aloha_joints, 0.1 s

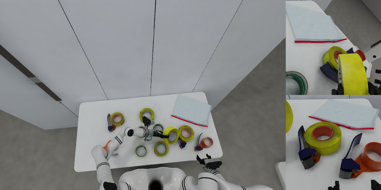R joints -26 53 -158 -107 96 -34 -35, 154 -393 85, 64 2 -77, 2 -100 0, 61. L joints -49 -105 122 72 -91 -51 7, 320 -122 175, 0 -79 -62, -62 -48 61, 47. Camera 59 47 1397, 45 -2 -90, -8 -100 -2
[-0.850, -1.836, 2.135, 1.261, -1.586, -0.888, 0.116, 0.76, -0.452, 0.920, -2.765, -1.870, 1.670, -0.592, -0.618, 0.99]

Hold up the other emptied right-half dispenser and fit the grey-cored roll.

[-0.850, -1.836, 2.135, 1.261, -1.586, -0.888, 0.116, 0.05, -0.419, 0.944, -2.754, -1.855, 1.729, -0.569, -0.657, 1.00]
